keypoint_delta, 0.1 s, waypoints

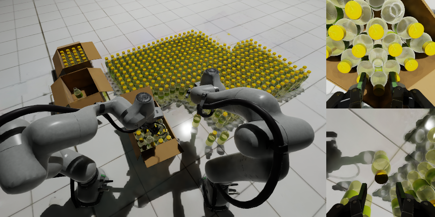R 254 894 652, 0 100 0, 36 0 93, 56. L -86 882 464, -1 100 1, 93 1 -36, 47. Camera 1104, 0 80 59, 100 0 0

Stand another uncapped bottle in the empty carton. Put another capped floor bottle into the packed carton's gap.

R502524500502500504498500496 L500532501496500500504500496
